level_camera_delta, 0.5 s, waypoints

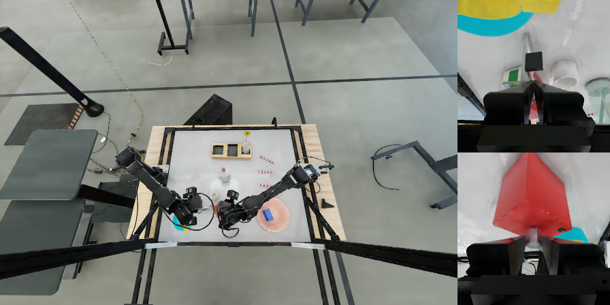R -61 913 98, -60 78 17, -26 1 -97, 20. L -183 935 109, 50 87 4, -9 0 100, 0. Camera 1026, -2 91 42, 100 3 0

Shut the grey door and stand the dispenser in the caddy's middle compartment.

R500500500500500500480 L511500474500485500500
